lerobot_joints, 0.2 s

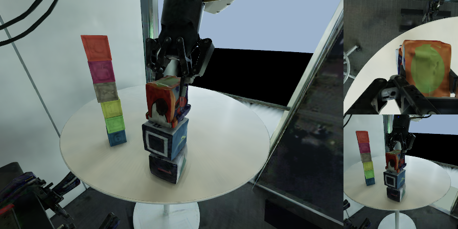R joints -6 5 -16 -112 -7 100 -21, 454 -208 233, -31 -3 -95, -6 100 -2, 55. Camera 237 -361 324, 72 48 -49, 57 -82 3
{"j1.pos": -5.5, "j2.pos": 5.1, "j3.pos": -15.6, "j4.pos": -111.5, "j5.pos": -7.2, "j6.pos": 99.7, "j7.pos": -20.6, "grip.pos": 63}

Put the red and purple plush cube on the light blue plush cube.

{"j1.pos": -6.0, "j2.pos": 6.8, "j3.pos": -15.6, "j4.pos": -111.3, "j5.pos": -6.3, "j6.pos": 99.8, "j7.pos": -21.0, "grip.pos": 63}
